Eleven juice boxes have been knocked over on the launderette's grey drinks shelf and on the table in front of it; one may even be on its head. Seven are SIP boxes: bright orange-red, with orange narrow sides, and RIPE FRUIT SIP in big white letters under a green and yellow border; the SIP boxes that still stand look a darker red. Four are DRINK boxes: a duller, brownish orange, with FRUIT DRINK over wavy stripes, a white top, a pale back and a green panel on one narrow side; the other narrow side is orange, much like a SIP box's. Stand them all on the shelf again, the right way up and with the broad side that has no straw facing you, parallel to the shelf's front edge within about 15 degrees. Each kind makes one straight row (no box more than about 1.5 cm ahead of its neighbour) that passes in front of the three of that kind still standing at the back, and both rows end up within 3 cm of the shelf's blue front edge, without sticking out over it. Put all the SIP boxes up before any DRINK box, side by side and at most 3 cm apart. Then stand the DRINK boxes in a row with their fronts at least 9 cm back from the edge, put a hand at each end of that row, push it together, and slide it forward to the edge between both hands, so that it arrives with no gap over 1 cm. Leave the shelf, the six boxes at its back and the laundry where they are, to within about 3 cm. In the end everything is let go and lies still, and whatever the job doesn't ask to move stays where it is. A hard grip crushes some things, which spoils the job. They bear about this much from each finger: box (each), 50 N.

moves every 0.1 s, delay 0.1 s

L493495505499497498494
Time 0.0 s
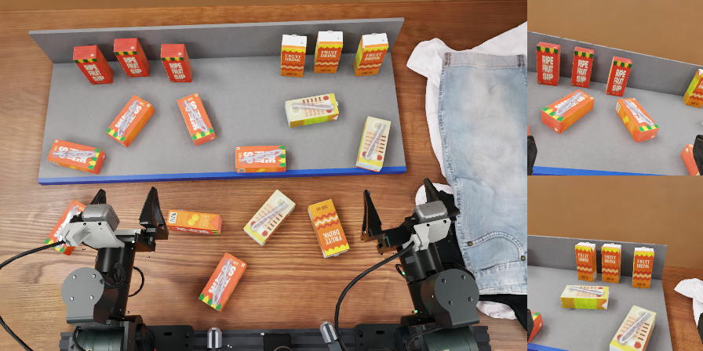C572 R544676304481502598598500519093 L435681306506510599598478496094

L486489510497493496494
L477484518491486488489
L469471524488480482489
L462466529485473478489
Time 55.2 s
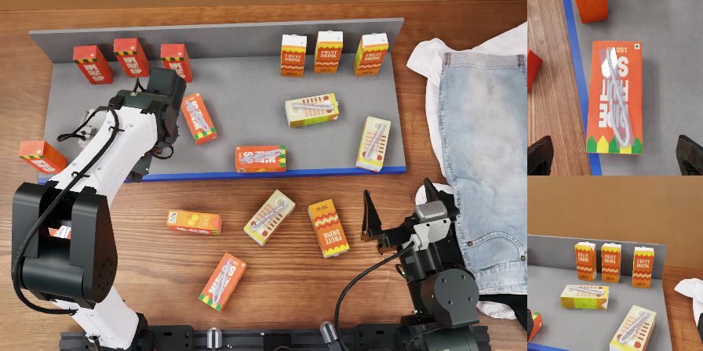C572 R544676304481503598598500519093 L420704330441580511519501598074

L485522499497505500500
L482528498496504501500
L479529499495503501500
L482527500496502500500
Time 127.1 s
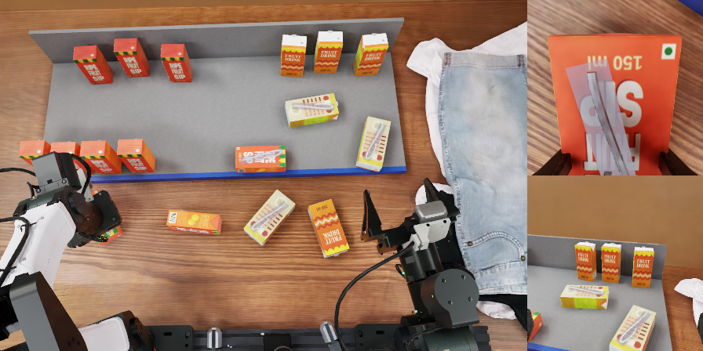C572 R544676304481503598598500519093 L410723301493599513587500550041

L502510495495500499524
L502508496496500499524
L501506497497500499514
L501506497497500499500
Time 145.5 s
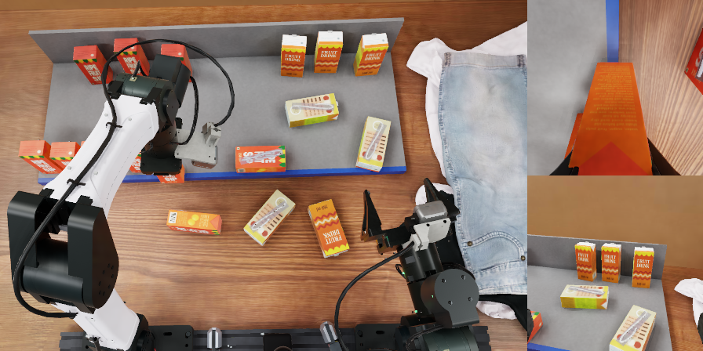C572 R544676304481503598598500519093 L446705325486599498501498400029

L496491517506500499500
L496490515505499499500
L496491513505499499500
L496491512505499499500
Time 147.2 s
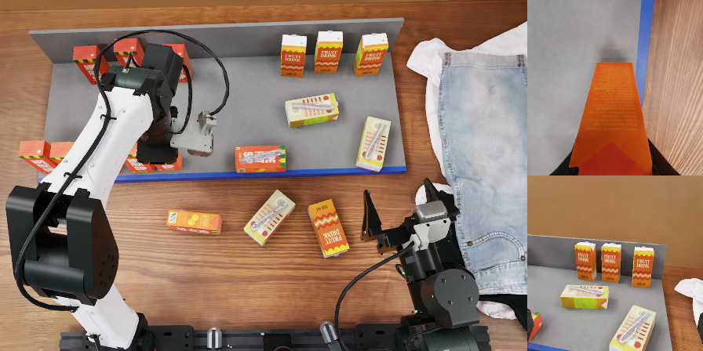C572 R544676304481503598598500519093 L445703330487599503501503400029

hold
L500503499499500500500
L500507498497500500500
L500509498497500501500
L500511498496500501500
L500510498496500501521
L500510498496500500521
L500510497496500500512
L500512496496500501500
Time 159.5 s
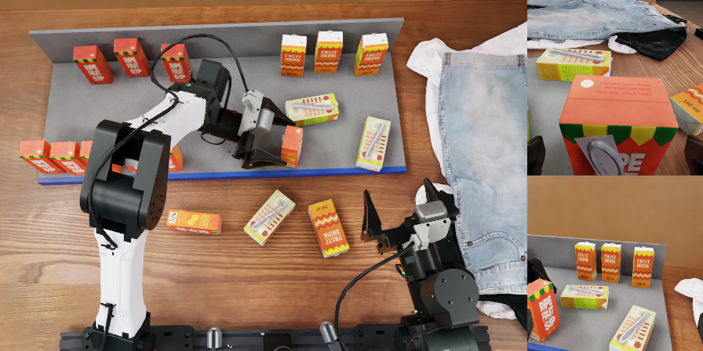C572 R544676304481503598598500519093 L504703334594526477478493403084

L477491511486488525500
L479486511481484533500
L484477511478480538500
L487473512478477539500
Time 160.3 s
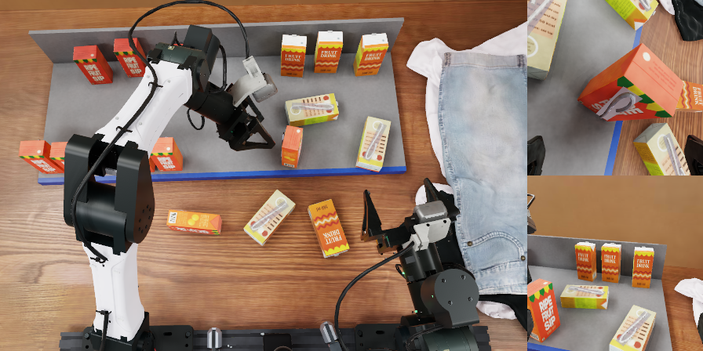C572 R544676304481503598598500519093 L496698338566573482534449421081

L497471507492463541489
L497471507496461541489
L499474505502458539489
L503480505507457538490
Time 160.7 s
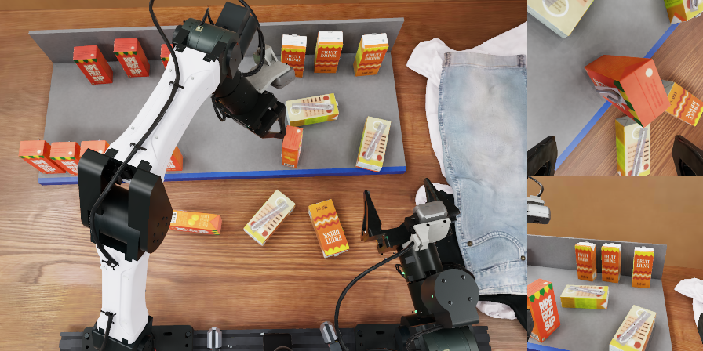C572 R544676304481503598598500519093 L498689337538592490574463444066

L507492500510458535493
L512497499514461531500
L513508498512473522500
L512513499510485515500
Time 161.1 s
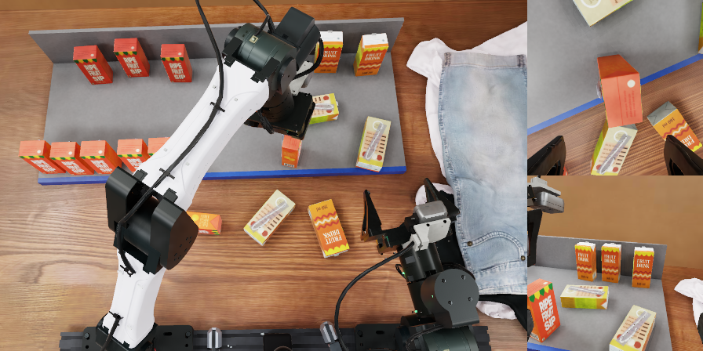C572 R544676304481503598598500519093 L504688333511599504595490470060

L504509504508492509500
L497507505505495507500
L494507503503497507500
L495506503503498506500
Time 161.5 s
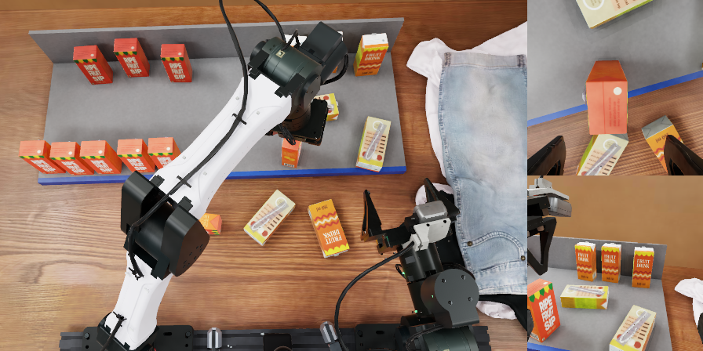C572 R544676304481503598598500519093 L506688334508599509597494475060

L495506503503499506500
L496506502503499506500
L497505502503499505500
L499504501502500504500
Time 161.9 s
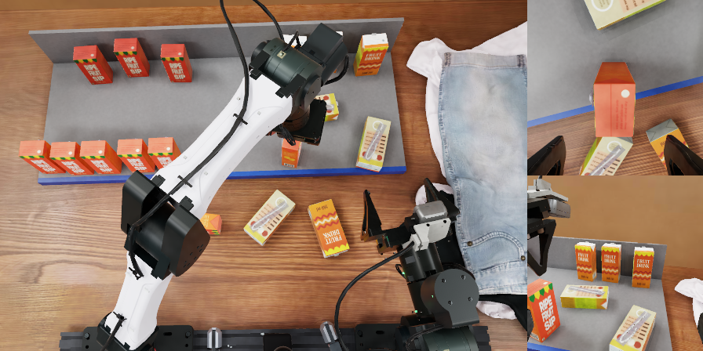C572 R544676304481503598598500519093 L505690334504599511597499476060

L499502500
hold
hold
hold
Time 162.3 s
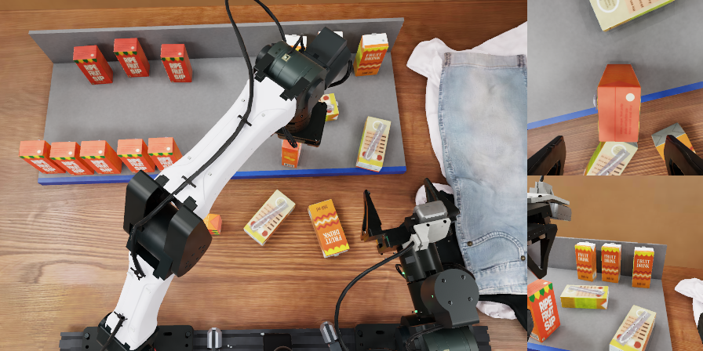C572 R544676304481503598598500519093 L505690334502599512597501476060

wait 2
L500501499
L500504498499502499500
L500516499499503499500
L501526501500505499500
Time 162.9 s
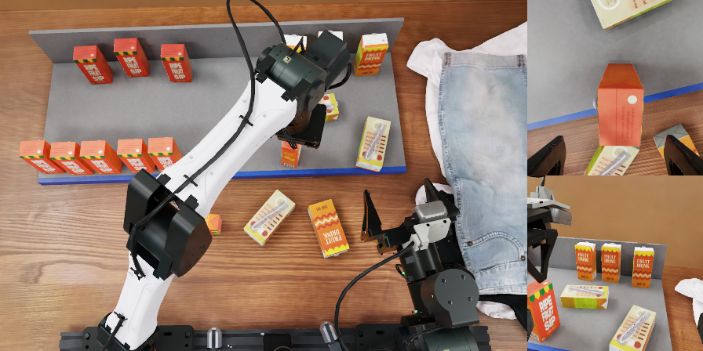C572 R544676304481503598598500519093 L505696335502599512597501476060

L500527500500504499500
L500522501500503499500
L501512502
L502505503501502498500
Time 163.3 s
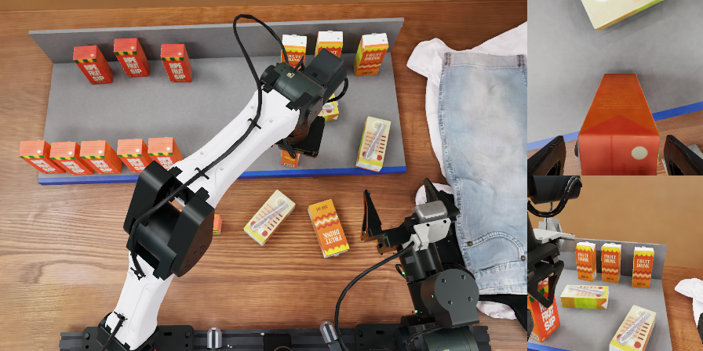C572 R544676304481503598598500519093 L506705335502599512597501475060

L501501502500502498494
L500500501500502499494
L500498501500502499489
L500498501500502499489
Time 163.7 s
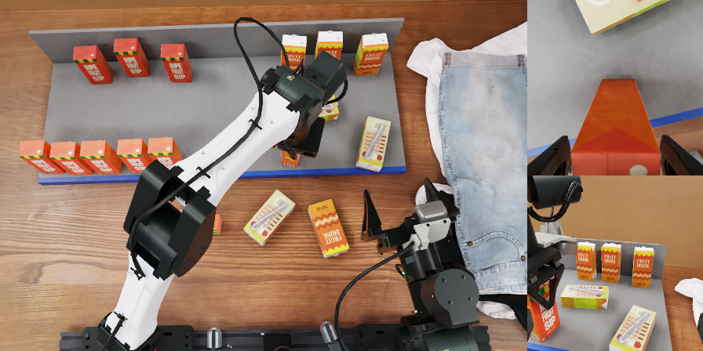C572 R544676304481503598598500519093 L506705335502599512597501475047

L500498501500502499489
L500498501500502499489
L500498501500501499489
L500498501500501499489
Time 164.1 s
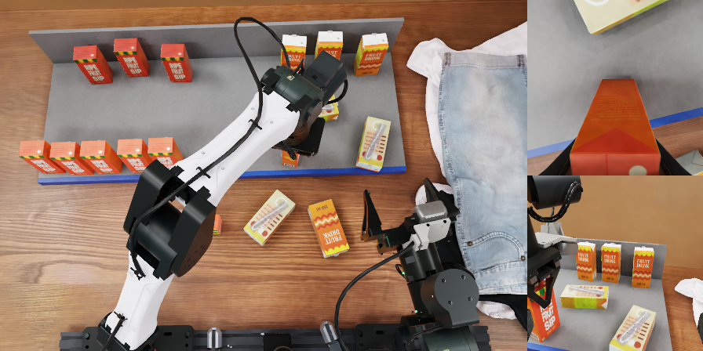C572 R544676304481503598598500519093 L506705335502599512596501473032

L499498500500500499489
L499498500500500499489
L499499500500500499489
L500498500500500499494
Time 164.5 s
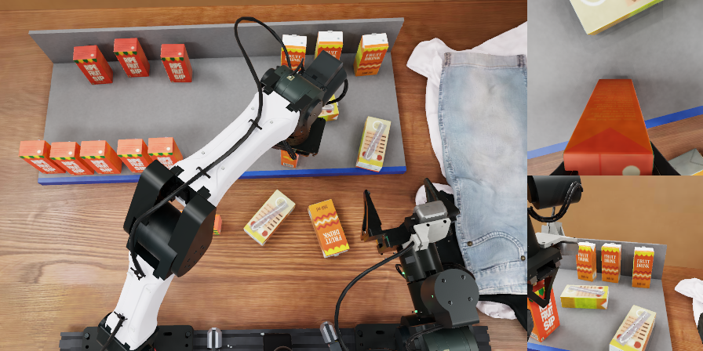C572 R544676304481503598598500519093 L506705335503599512596501472029

L500498500500500499494
L500499500500500500494
L500499499500500500504
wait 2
L501494501501500499500
L502489503
L502480503501503499500
L503471503502506499500
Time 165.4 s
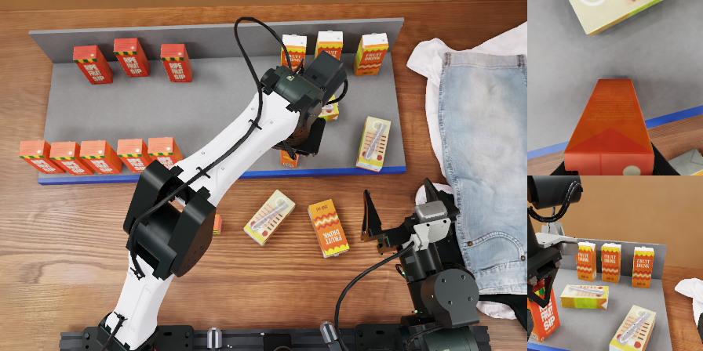C572 R544676304481503598598500519093 L505705334501599510596502472029

L500459504502516499500
L496451505503526498500
L479457504502538498500
L463465503502547499500
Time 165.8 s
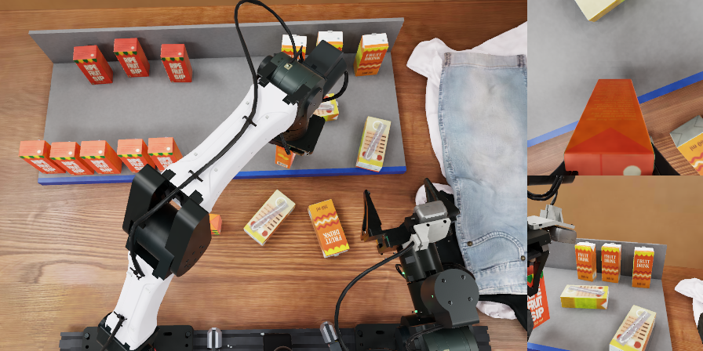C572 R544676304481503598598500519093 L503697333501600507588502452029

L449471500503552498500
L444477495503555498500
L445484494503556497500
L447490496504557496500
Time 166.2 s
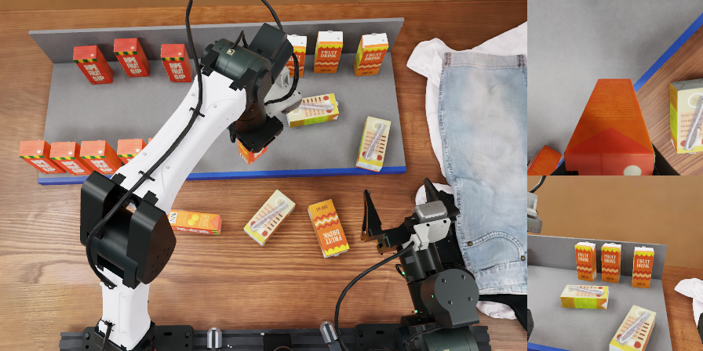C572 R544676304481503598598500519093 L484692332504600503556501417029

L447496496505555495500
L446498495506552495500
L456505496505538495500
L466512497505526495500
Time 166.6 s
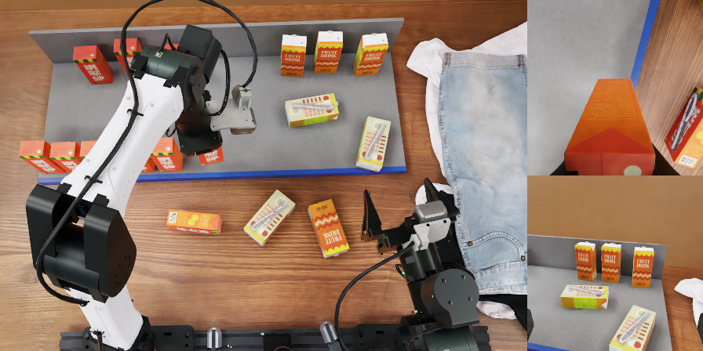C572 R544676304481503598598500519093 L463695330508600501514500401029

L484516499504515496500
L496517499502508496500
L503508502503504496500
L505503503502502496500
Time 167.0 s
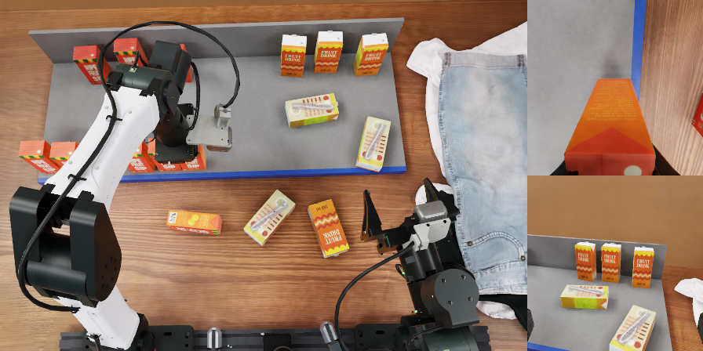C572 R544676304481503598598500519093 L458703329510600502502501400029

L504498503502501497500
L504495503502500497500
L504494503502500497500
L504494503502500497500
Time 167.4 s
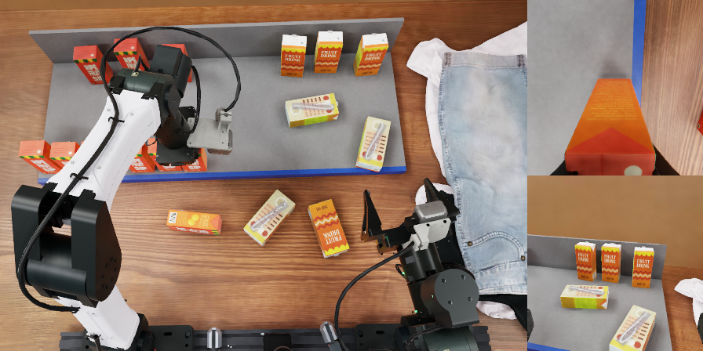C572 R544676304481503598598500519093 L458704329510599502501502400029

L504493503502500497500
L504493503501500497500
L503493503501500497500
L502493504
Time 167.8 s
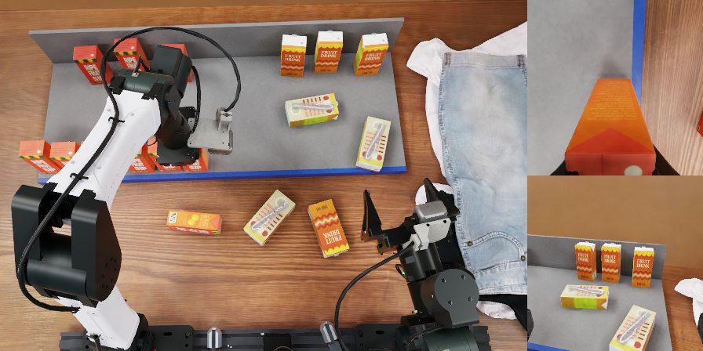C572 R544676304481503598598500519093 L459704329511599502501502400029

L501494504
L501494504
L500494504
L500495503
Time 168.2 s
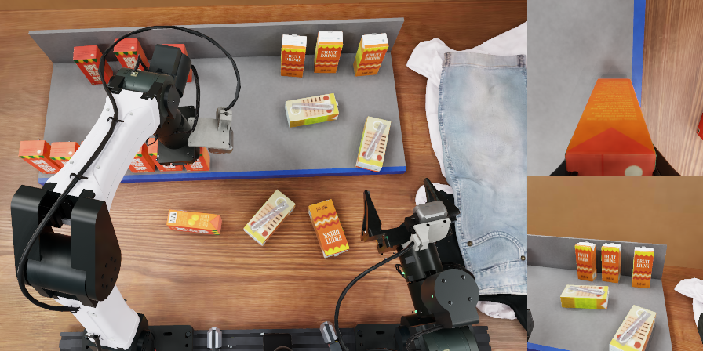C572 R544676304481503598598500519093 L460704330513599503501502400029

L500497502
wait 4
L500504499499500501500
L500509499498500501500
L499511498497500501500
L499513497496500501500
L499512497496500501521
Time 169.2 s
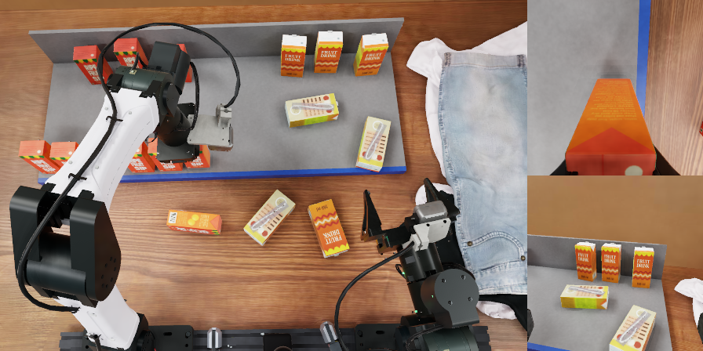C572 R544676304481503598598500519093 L460703330513599503501503400029

L499512497496500501521
L499512497496500501512
L499512497496500501500
L499513497496500501500
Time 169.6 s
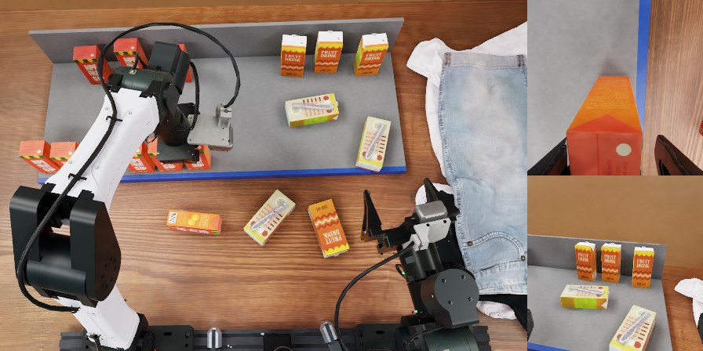C572 R544676304481503598598500519093 L460703330513599503501503400049

L499512497496500501500
L499504500498499501520
L498493503501499500520
L496482505503499500510
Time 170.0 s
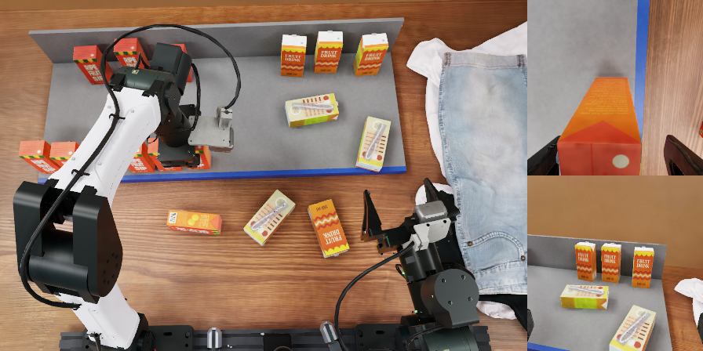C572 R544676304481503598598500519093 L459704330513599501501501400068

L495476504503499500500
L494466501502498502500
L493457499502497504500
L496458490502496510500
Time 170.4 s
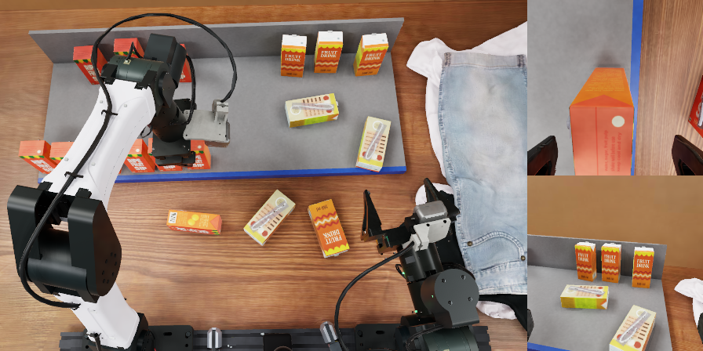C572 R544676304481503598598500519093 L458695329511599498503498400069

L498463480501495515500
L504475459501498523500
L512482445503502528500
L511502441504505530500
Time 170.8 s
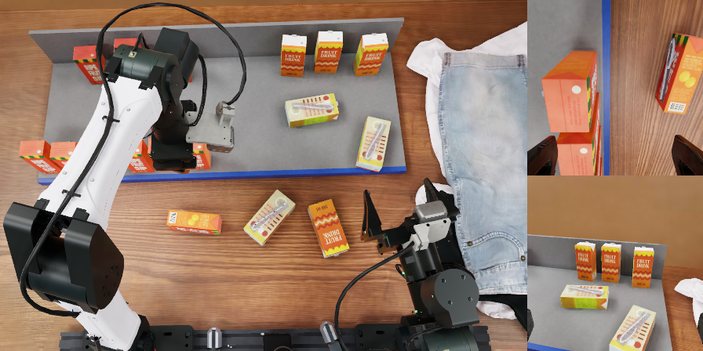C572 R544676304481503598598500519093 L461688318495600495501495400069

L505519446505506530500
L499541460506505528495
L498552472509505525495
L496544482508504517492
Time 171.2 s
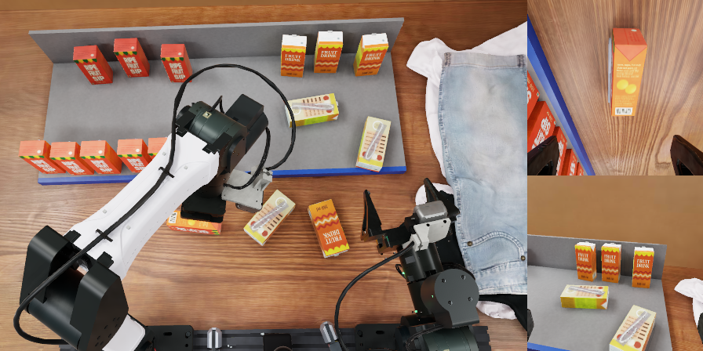C572 R544676304481503598598500519093 L466700301470595499490496401065

L496533488506503511495
L494519495504501507500
L493510496503501506500
L494506497502500506500
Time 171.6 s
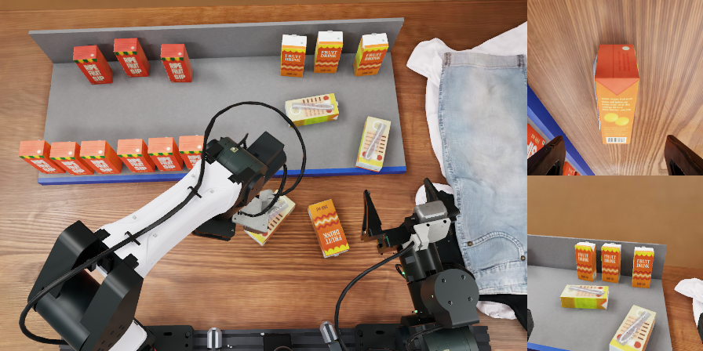C572 R544676304481503598598500519093 L466707298465594502488498401060

L494505498502500505500
L495505498502501505500
L495504498502501505500
L496504498502500504500
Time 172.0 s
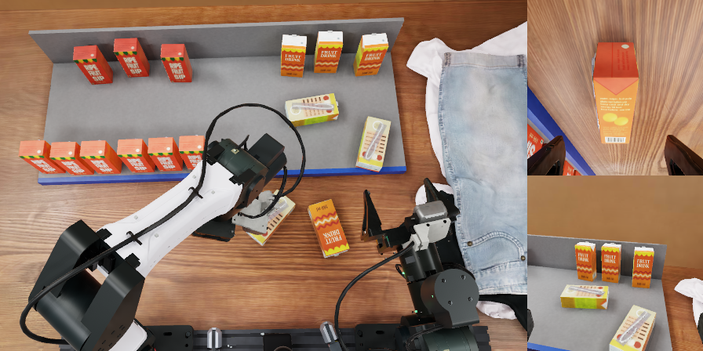C572 R544676304481503598598500519093 L465707298463593504487499401060

L497502499
L498501500
hold
hold
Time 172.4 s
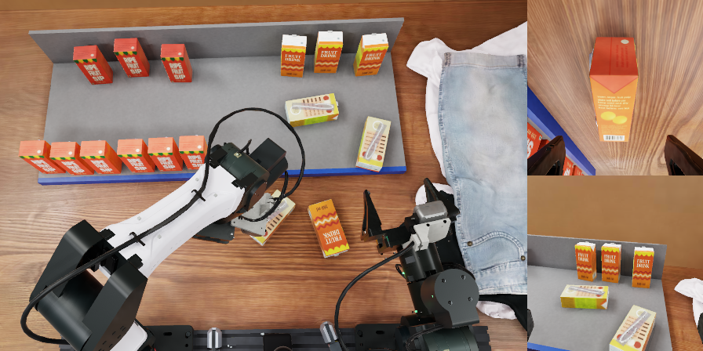C572 R544676304481503598598500519093 L465708298461592505488500401060

hold
hold
L498503499
L496505499499500500500
L493513499
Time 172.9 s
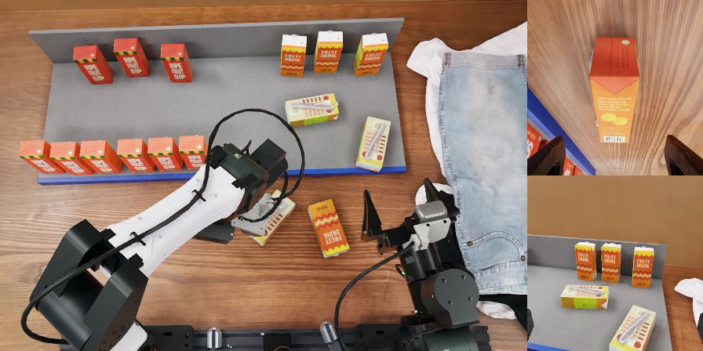C572 R544676304481503598598500519093 L464709298461592505488500401060

L491520501498501501500
L488526500
L486528501498501501500
L486524502
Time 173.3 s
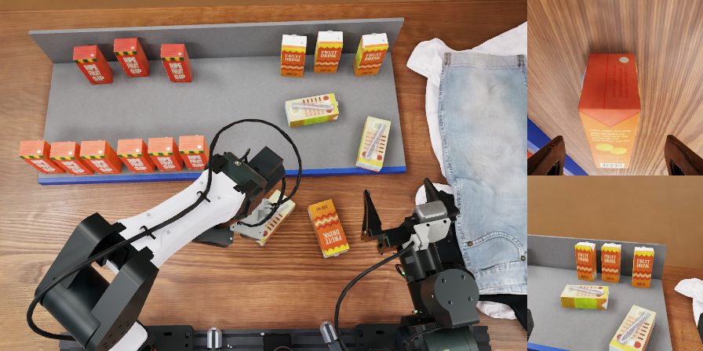C572 R544676304481503598598500519093 L462719298461592505488501401060

L488520502
L491513502499501500500
L493509502
L495503502499500500494
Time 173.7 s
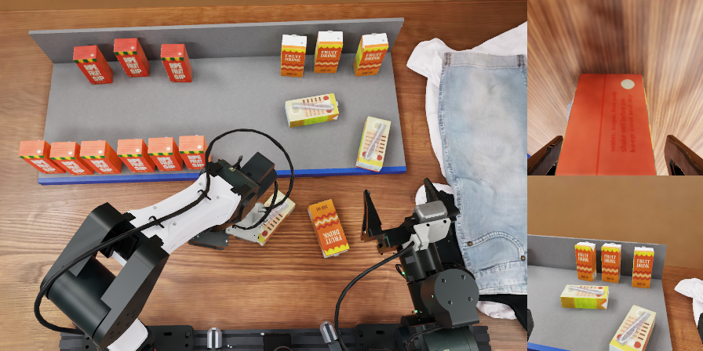C572 R544676304481503598598500519093 L461723298461592505488501401060

L496501502499500500494
L496500502499500500489
L496500502499500500489
L496500502499500500489
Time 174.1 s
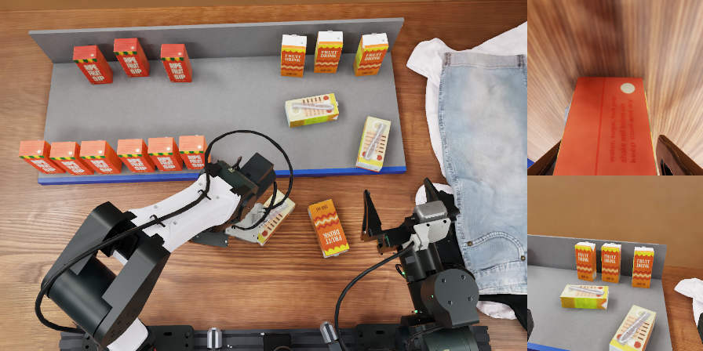C572 R544676304481503598598500519093 L461724298461592505488500401044

L496500502499500500489
L497499502499500500489
L499499501500501500489
L500499501500501500489
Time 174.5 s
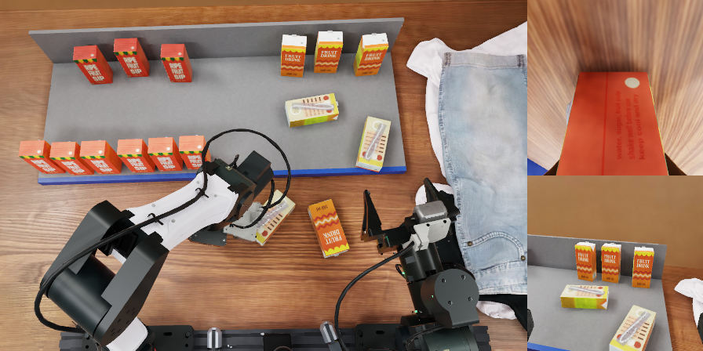C572 R544676304481503598598500519093 L460724298461592505488500401031

L500500500500500500489
L500500500500500500489
L500500500500500500489
L500499500500500500494
